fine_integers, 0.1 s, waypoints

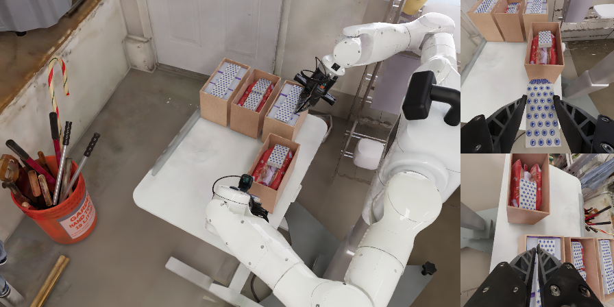R 348 -154 188, 33 37 -87, 93 1 36, 0. L 349 230 190, 5 -56 -83, -100 -8 0, 46. Camera 144 737 1211, 26 -51 -82, -89 -45 0
34815,-15365,18766,-20535,-22216,-8055,0,34937,22972,19006,19639,-18192,6052,4570

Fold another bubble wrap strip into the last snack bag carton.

34834,-15352,18761,-20548,-22225,-8055,0,33905,22776,19859,19015,-18806,5908,3408
